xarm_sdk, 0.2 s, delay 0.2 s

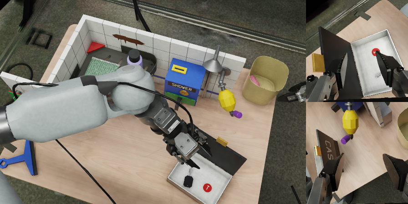R 538 -122 265, -3 56 -83, 81 -47 -34, 59. L 337 27 168, -9 -65 -76, -85 44 -27, 41. Camera 83 78 994, 41 14 -90, 32 -95 0
right.set_servo_cartesian([538.5, -122.3, 265.0, -157.3, -26.5, 49.6])
right.set_gripper_position(500)
left.set_servo_cartesian([337.2, 26.6, 167.8, -160.1, -36.3, -129.4])
left.set_gripper_position(349)

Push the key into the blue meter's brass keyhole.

right.set_servo_cartesian([536.7, -122.2, 264.2, -157.2, -26.3, 49.6])
right.set_gripper_position(507)
left.set_servo_cartesian([322.5, 31.8, 141.5, -160.8, -16.8, -150.8])
left.set_gripper_position(351)
